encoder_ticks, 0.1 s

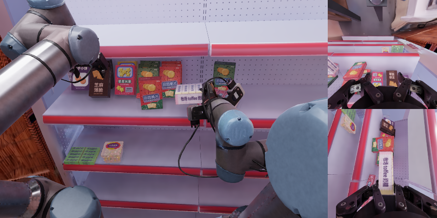R joints 103 -108 153 -211 -91 89, 390 -62 122, 95 18 -24, 23 8 97, 42. L joints 71 -126 113 -104 -82 -15, 377 332 206, 48 -1 -88, 2 100 -1, 87. Camera -344 -3 540, 83 10 -54, 9 -99 -4
3220,824,3788,-356,1008,3061,42,2859,611,3334,869,1118,1872,87

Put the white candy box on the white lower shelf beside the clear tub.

3300,836,3819,-363,1132,3001,3,2859,611,3334,869,1118,1872,88
